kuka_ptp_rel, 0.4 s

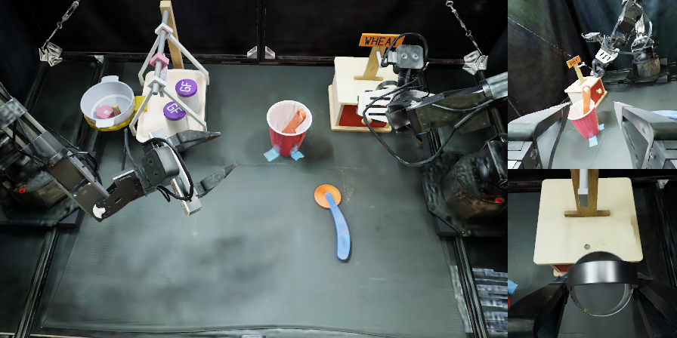R joints 1 -21 52 -52 72 117, 157 -269 154, 76 -4 -65, -4 -100 1, 55. L joints -34 0 45 -73 -73 62, -33 61 228, 52 -85 -3, -81 -48 -33, 54. Camera -427 -3 812, 52 1 -85, 3 -100 0

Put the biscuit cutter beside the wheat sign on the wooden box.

R: PTP_REL {A1 -2.52, A2 -0.13, A3 -0.53, A4 -0.63, A5 -1.27, A6 -1.58}
R: GRIP(41.6)
L: GRIP(54.1)
